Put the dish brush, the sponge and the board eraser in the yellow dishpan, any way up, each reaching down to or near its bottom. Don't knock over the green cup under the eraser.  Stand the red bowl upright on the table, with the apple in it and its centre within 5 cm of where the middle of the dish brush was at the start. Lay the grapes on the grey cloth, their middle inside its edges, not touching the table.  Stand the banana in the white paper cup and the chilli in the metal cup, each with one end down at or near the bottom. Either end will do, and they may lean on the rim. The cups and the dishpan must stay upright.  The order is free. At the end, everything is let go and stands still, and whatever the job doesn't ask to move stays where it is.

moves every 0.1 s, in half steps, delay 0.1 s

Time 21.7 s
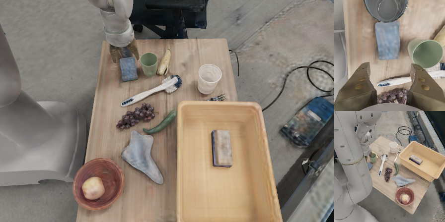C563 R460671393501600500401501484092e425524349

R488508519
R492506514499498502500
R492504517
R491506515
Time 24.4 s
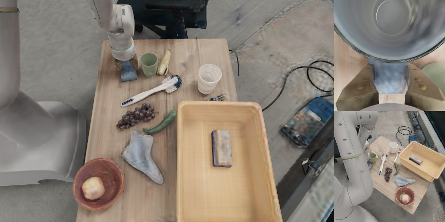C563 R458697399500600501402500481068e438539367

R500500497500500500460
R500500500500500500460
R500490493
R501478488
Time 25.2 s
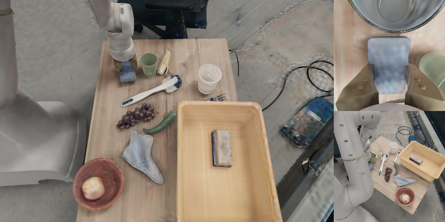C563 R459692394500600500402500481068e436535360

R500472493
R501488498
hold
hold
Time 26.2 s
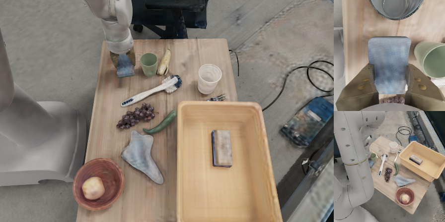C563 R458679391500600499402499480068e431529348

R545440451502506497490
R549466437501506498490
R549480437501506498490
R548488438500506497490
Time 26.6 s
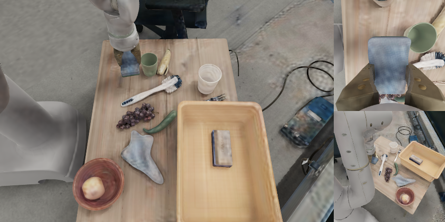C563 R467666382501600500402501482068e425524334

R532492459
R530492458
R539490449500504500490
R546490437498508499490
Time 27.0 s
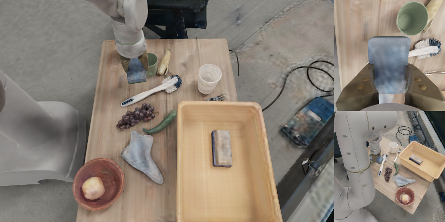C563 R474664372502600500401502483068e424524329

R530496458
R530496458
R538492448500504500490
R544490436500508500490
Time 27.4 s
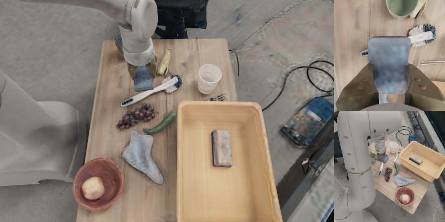C563 R481662363502600500401502485068e424525326

R530494458
R530496458
R538494448500504497490
R546492434500506497490
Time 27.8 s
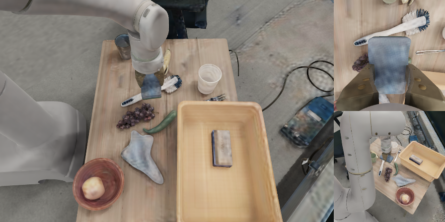C563 R488660354503600500401503488068e424526322

R529494456
R529496456500506500490
R538496448
R546496434498506499490
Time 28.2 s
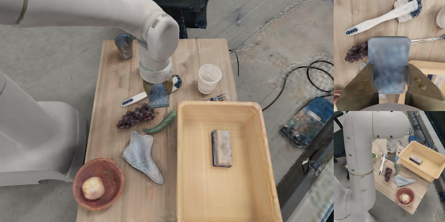C563 R495659345504600500401504490067e425527320

R528500454e509506502
R529500456
R538500451498504499490
R544500436498506499490
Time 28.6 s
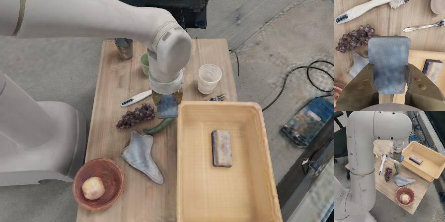C563 R502658335504600500400504492067e427528319

R528502454
R527502455500504500490
R538500448500504500490
R544500433498506499490
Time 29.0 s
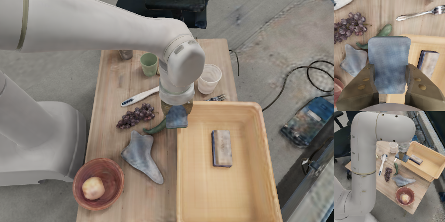C563 R509657326505600500400505493067e430531317

R528504454
R527504455498504499490
R536502447500504500490
R543502435498506499490
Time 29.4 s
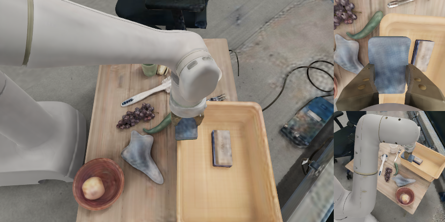C563 R516657317506600499400506495067e433535315

R528506454
R527512455
R535516448500504500490
R540522435500506500490
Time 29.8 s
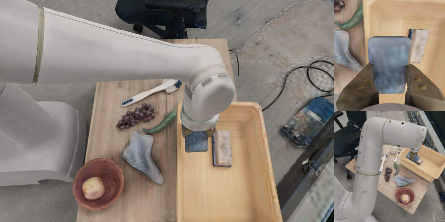C563 R523658308507600499400507497067e437540313

R539532437500506500490
R538540438
R534546440497504500490
R519532459
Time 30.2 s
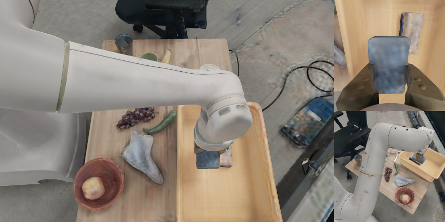C563 R531663296507600499400507500067e444549310

R519532462
R531536456501504498490
R533548444
R519536459
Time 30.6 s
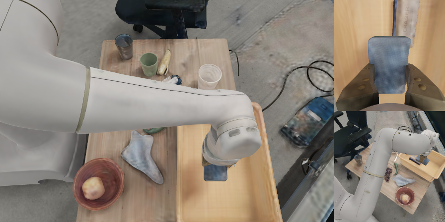C563 R537669289508600499400508502067e449558308

R518536461497504500490
R530540455
R532550446
R517538462
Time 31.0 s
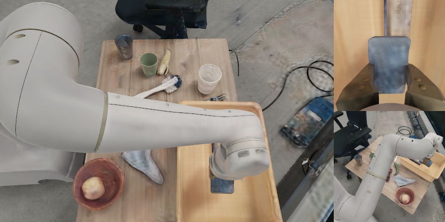C563 R543676281509600498400509503067e453568305

R509542472499504502490
R513544477
R511550476
R509542479
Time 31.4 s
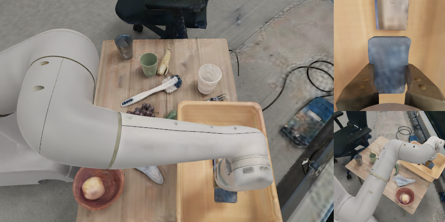C563 R546683276508600498400509505067e457578302

R504526485
R500522490
R501520496
R501522496
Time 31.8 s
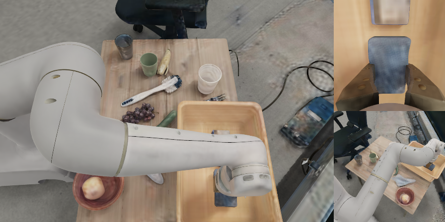C563 R547689274508600498400508505067e458583301

R500518497
R500514497
R501514498
R501516498
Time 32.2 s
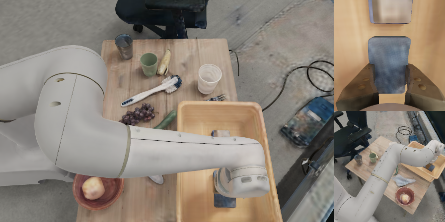C563 R547691274508600497400508505067e459585301

R501516498
R500510500
R500506500501502498524
R500502500501500498524
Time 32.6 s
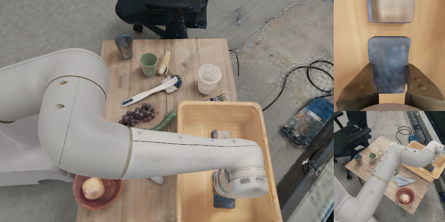C563 R547694273508600497400508505067e459587300

R498500499500500500520
hold
hold
hold
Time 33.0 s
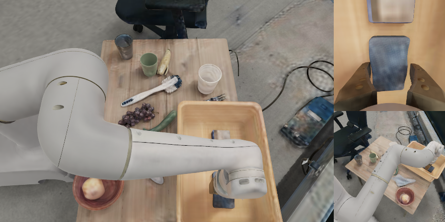C563 R547694273508600498400508505089e459586300

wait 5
R499476504
R497452508500502500500
R488426529501510498500
R476418547500514500500
R469414572501518498500
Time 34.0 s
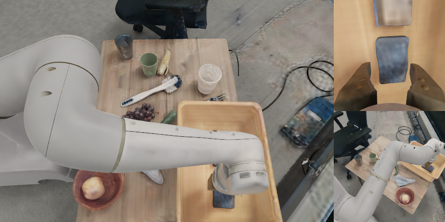C563 R544685276507600497401507511089e457577303

R463420588501520498500
R458422594503520500500
R458422597503522500500
R465436582503520500500
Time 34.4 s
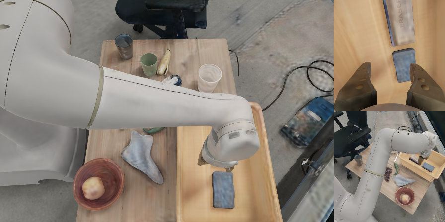C563 R535671292505600497404506527089e450558312

R472448569501514498500
R472458562501514498500
R483470542501508498500
R480482545501508498491
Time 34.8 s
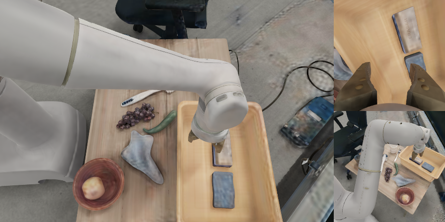C563 R529662304505600497408506539089e444546319

R470488555502516501491
R466484570502516501494
R482488547501508498500
R480494545501508498491
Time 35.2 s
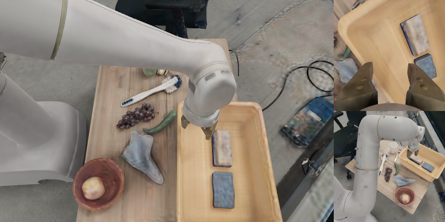C563 R523660314504600497412505548081e440540324

R470498555502516501491
R466498570502516501495
R478498551503510500500
R477498550503510500492
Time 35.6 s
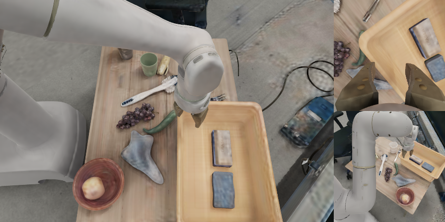C563 R517660324504600497418505557073e437536328

R469498557502516501492e483480535
R463498570502516501500e481478544
R478498551501510498500
R478498551503510500500
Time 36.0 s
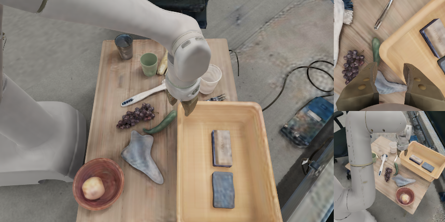C563 R511660334503600498425504566065e434532334

R469500557502516501500
R463500570502516501500
R475498552500508500500
R477502550503508500500
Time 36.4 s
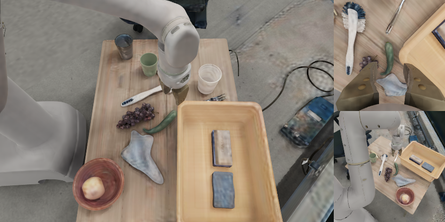C563 R506660343502600498432503574065e432529339

R469508557503516500500
R463512568502516501500
R478506549502508501500
R479514544502508501500
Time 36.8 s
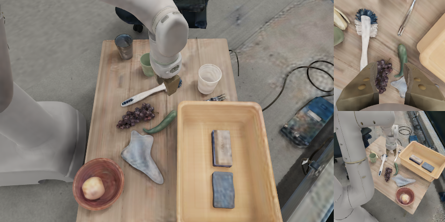C563 R500662354502600499440502580065e429527344

R472526549500514500500
R466534560500514500500
R478524541502508501500
R481530531500506503500
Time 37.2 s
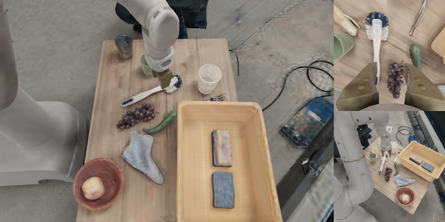C563 R495666363502600500448501585065e429527350

R482538529500508500500
R480542533499506502500
R482534527500504503500
R489524517
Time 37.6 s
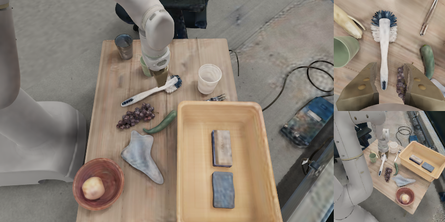C563 R492672369501600500453501588065e430529357

R494520508500502500500
R495520506
R494520505
R496518505
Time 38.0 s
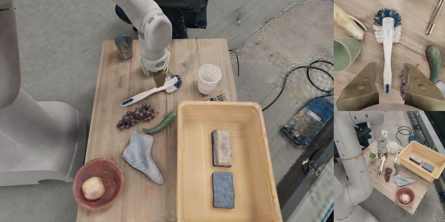C563 R490677371501600500454500589065e432531360

R498516503e511508496
R498516503500502500500e510508493
R498514503
R499514502
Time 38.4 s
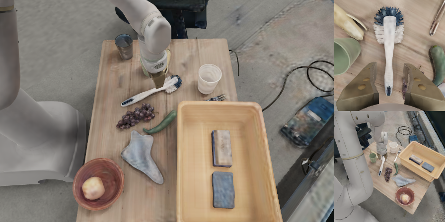C563 R490679372501600500455500589065e433532360

R499508502
R500504500
hold
hold
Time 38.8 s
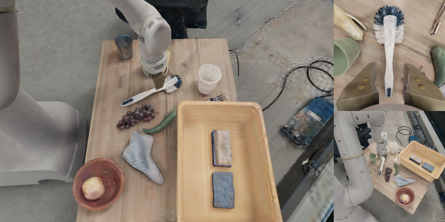C563 R490681372501600500455501589065e434533360

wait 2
R499524502
R499546502
R496558499
R497556498
R498544496
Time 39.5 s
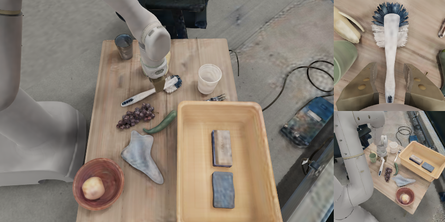C563 R490689373502600501455500589065e438538363

R498532496
R500516497499502502460
R498506499499500502460
R500502500500500500460
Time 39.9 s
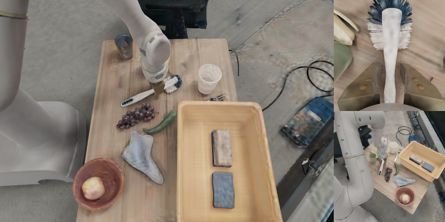C563 R490694372501600500455500589042e441542366

R501500498500500500468
R500500500500500500480
R500500500500500500480
R500500500500500500480
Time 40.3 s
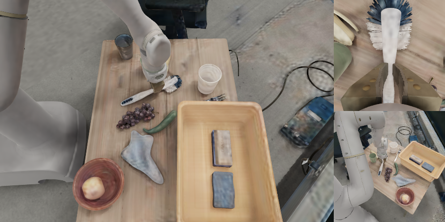C563 R490695372501600500455500589021e441542366

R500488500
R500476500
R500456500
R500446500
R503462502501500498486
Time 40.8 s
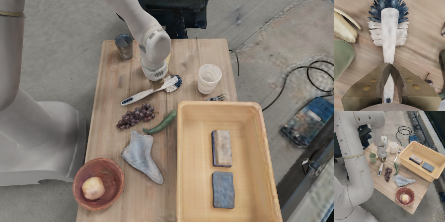C563 R489689372500600500455500589008e439539364

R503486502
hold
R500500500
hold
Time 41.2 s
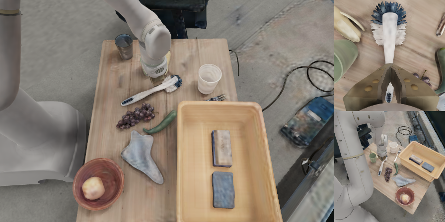C563 R490686372501600500455500589000e437536362

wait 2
R500500500500500500540
R500500500500500500540
R500500500500500500540
R500500500500500500528
R500500500500500500515
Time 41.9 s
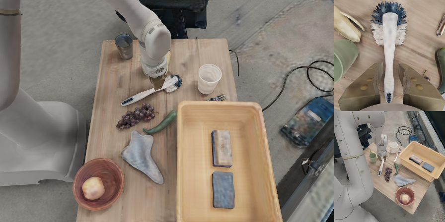C563 R490686372501600500455500589043e437536362

R500500500500500500505
hold
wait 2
R500516500
R498534499
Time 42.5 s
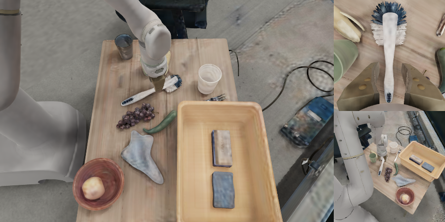C563 R490686372501600500455500589058e437537363

R497542498
R497540498
R498532499
R498524499
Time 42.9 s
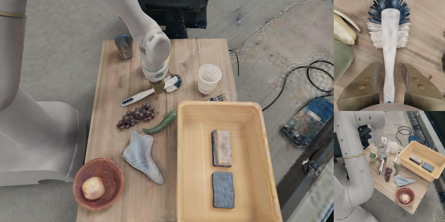C563 R490693372501600500455500589058e441541365

R501512498499500502460
R500506500500500500460
R500502500500500500460
R498500499500500500475
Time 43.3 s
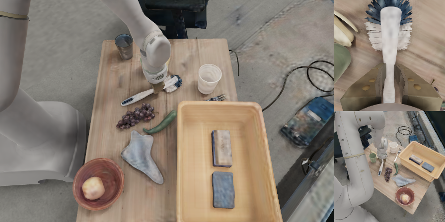C563 R490696372501600500455500589024e442543366

R498500499500500500479
R498500499500500500479
R498500499500500500479
R498490499
R498480499
R500458500
